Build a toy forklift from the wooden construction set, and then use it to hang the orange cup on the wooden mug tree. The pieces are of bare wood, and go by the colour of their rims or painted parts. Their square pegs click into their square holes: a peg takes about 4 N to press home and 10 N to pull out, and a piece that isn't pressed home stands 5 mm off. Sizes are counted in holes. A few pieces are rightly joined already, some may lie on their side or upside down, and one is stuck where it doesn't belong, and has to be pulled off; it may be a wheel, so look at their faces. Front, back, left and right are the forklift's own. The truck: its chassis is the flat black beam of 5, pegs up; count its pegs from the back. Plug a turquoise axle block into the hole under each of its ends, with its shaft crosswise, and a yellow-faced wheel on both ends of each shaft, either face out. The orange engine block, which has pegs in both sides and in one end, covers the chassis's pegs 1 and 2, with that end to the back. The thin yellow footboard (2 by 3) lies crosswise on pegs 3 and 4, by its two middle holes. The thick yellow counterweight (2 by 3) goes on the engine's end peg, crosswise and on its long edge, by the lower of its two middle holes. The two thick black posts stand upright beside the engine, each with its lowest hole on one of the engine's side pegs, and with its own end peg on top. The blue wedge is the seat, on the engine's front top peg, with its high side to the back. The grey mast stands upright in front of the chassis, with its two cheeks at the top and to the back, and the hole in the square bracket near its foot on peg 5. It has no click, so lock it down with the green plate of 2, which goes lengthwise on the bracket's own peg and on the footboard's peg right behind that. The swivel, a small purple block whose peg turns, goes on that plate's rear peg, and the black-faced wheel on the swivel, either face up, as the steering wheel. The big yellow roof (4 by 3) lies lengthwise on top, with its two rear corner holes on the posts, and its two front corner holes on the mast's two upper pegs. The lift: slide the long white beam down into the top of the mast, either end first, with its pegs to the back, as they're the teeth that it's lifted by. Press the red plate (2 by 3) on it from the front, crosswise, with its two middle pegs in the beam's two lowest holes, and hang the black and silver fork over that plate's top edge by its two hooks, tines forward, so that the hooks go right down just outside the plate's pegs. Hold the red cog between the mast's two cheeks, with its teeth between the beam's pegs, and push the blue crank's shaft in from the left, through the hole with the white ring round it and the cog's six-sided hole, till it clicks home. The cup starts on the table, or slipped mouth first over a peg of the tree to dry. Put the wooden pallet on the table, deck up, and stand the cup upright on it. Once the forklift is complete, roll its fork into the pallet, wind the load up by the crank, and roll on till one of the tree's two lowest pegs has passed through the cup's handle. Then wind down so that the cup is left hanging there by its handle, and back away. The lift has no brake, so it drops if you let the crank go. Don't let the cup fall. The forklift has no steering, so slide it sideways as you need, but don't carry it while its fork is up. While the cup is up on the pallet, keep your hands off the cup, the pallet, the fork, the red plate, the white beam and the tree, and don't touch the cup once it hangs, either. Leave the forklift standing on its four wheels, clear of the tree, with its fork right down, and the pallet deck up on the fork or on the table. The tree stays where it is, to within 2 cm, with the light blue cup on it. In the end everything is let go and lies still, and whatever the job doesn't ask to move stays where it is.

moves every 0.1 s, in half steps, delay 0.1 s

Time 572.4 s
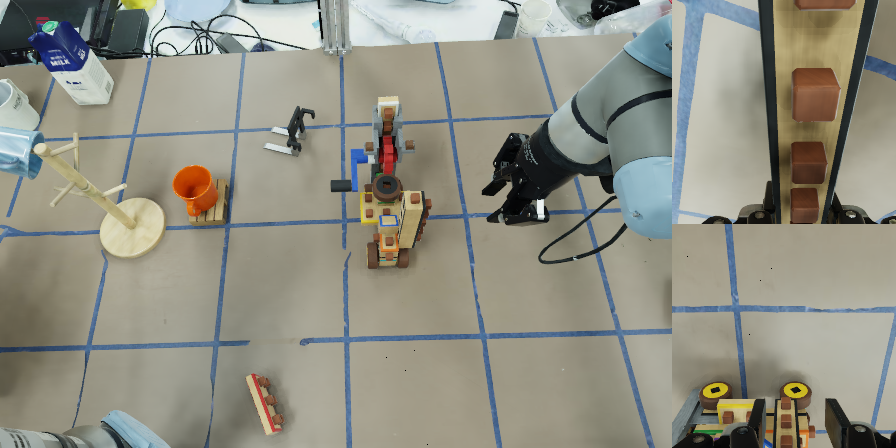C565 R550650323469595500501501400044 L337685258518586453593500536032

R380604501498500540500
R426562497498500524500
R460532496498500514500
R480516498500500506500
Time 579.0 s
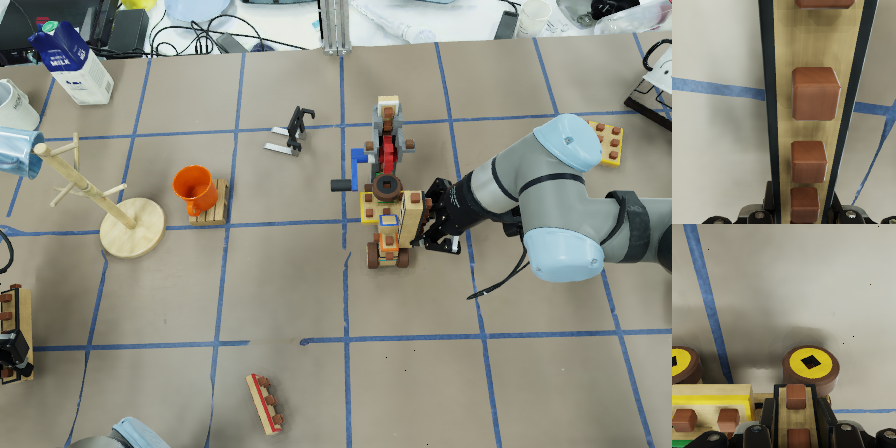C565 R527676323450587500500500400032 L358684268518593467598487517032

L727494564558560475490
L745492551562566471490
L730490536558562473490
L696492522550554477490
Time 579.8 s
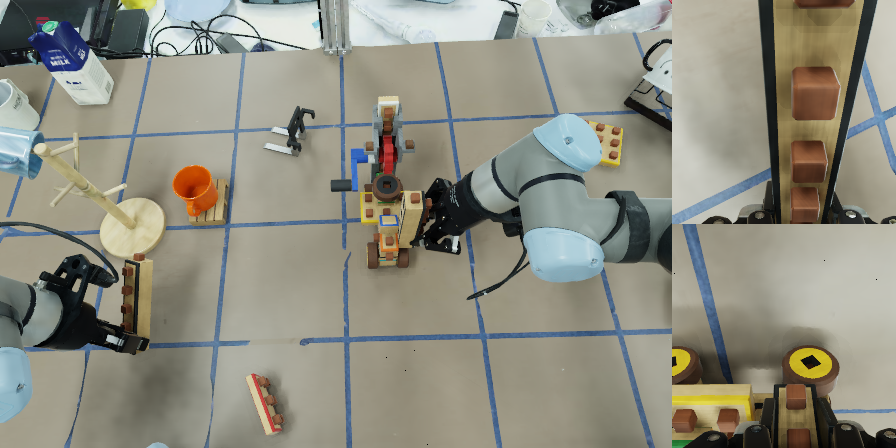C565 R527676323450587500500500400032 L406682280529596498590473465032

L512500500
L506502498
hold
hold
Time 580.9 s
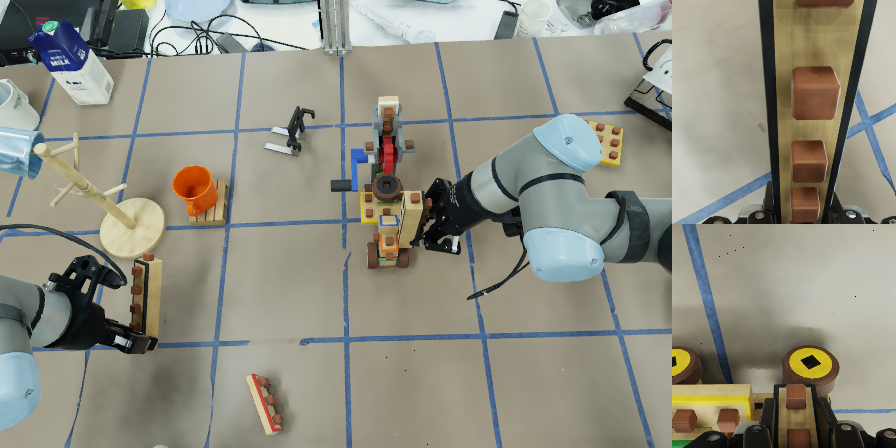C565 R527676323450587500500500400032 L409683281530595500588472461032

L676488678556566463490
L654490648548556470490
L704486656554568461490
L752484647560576453490
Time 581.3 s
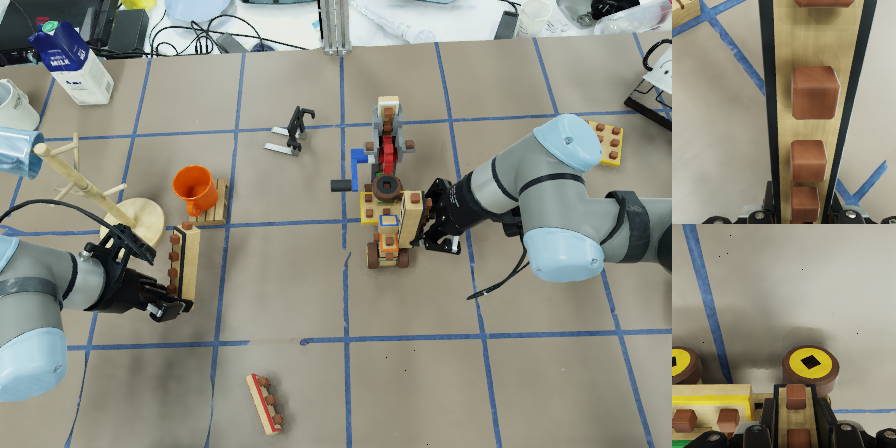C565 R527676323450587500500500400032 L426682299543590510573472437032

L711486614548562462490
L757486599556572453490
L693490564540552466490
L732488548546562458490
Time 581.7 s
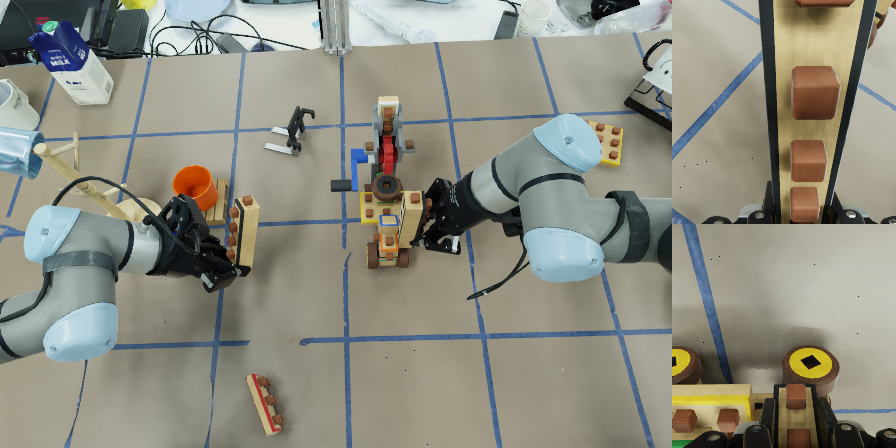C565 R527676323450587500500500400032 L453680314561578513547478415032

L758488523548566452490
L712490512538554462490
L718492492538556458490
L696492476534550462490
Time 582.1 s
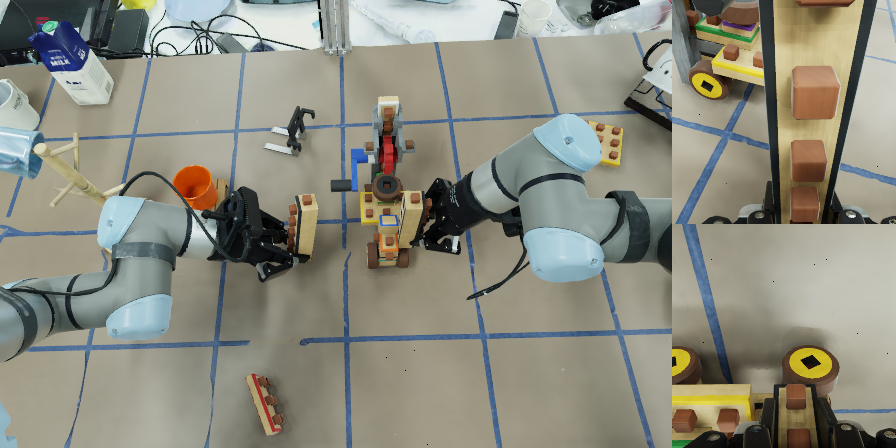C565 R527676323450587500500500400032 L480679319576564509521489403032

L662494472528540468490
L614496475520528476490
L570498483512518486490
L536498492506510492490
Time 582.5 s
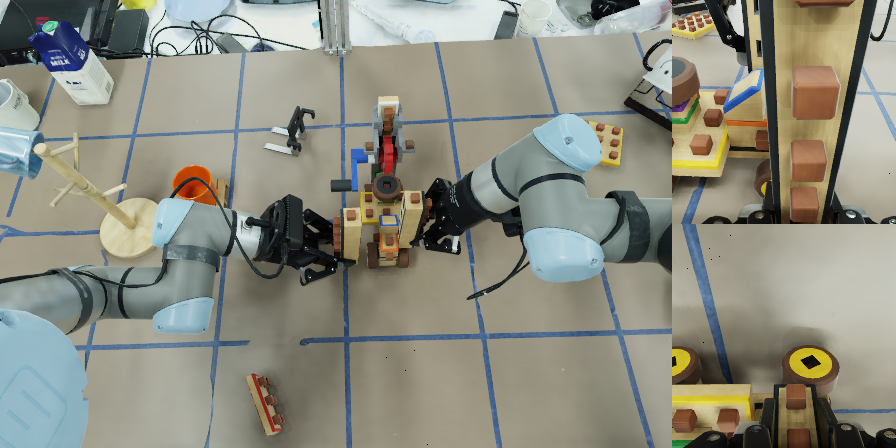C565 R527676323450587500500500400032 L500678316585552502503499400032

L518500496504506496490
L508500500
hold
hold
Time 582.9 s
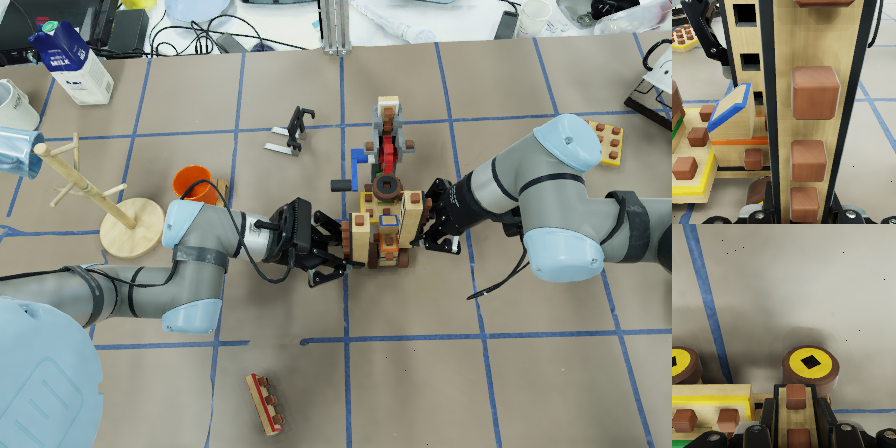C565 R527676323450587500500500400032 L503678315586550500500501400032

hold
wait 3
L498500506
L498500512
L498500516498498500490
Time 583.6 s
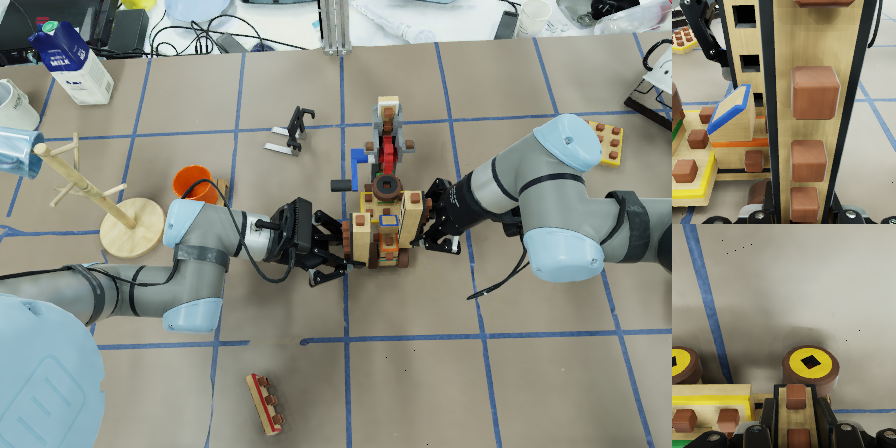C565 R527676323450587500500500400032 L504678315587550500499501400032

L498500520
L498500520
L498500520
L498500518
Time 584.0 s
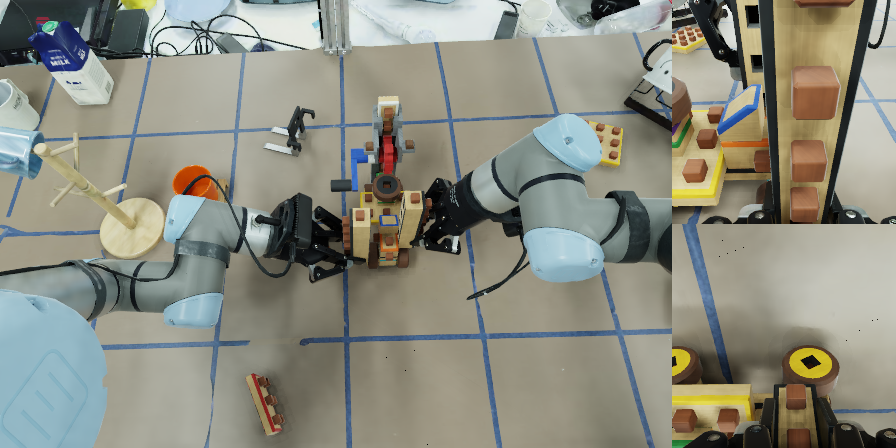C565 R527676323450587500500500400032 L504678317587550500500501400032

L498500518500498500490
L498500516
L498500514
L498500514
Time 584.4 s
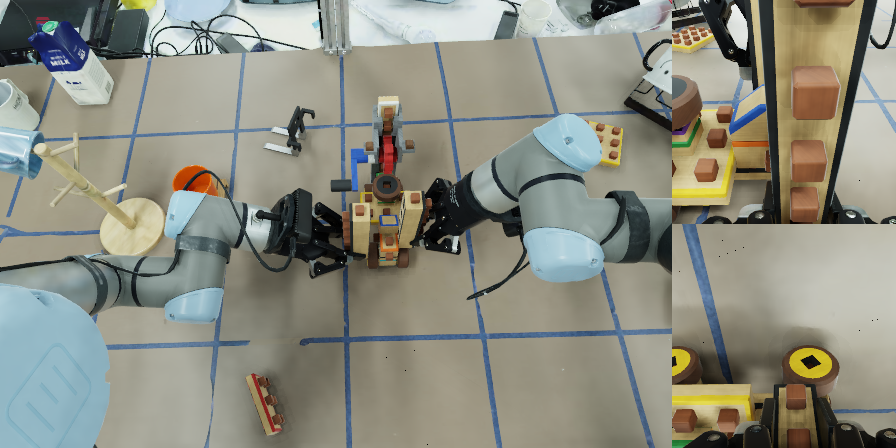C565 R527676323450587500500500400032 L504678319587550500500500400032

L498500512
L498500512
L498500510
L498500510500498498490
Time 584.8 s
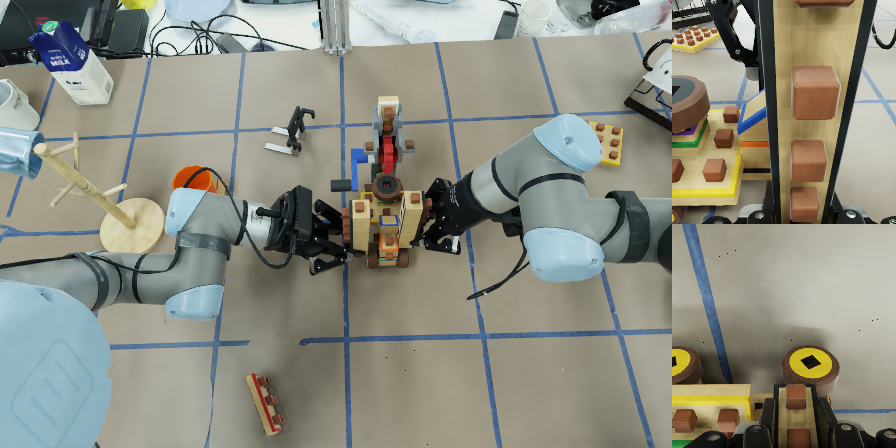C565 R527676323450587500500500400032 L504678321587550501500501400032

L498500510
L498500510
L500498510
L500498510
